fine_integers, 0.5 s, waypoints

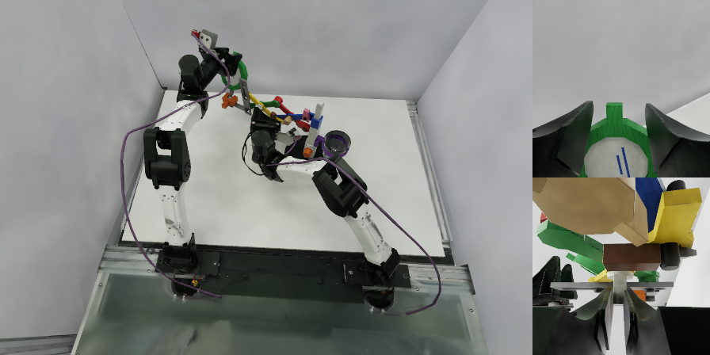R 496 109 186, 100 -7 1, 1 1 -100, 12. L 634 204 318, 85 -50 19, -52 -85 7, 54. Camera -159 42 930, 47 3 -88, 6 -100 0
49565,10897,18640,-11628,12535,-12613,1163,63376,20443,31776,17003,-3943,20296,5355

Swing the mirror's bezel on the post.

49010,10910,18641,-11630,12535,-12613,3824,60850,21771,32104,17030,-3998,20326,5390
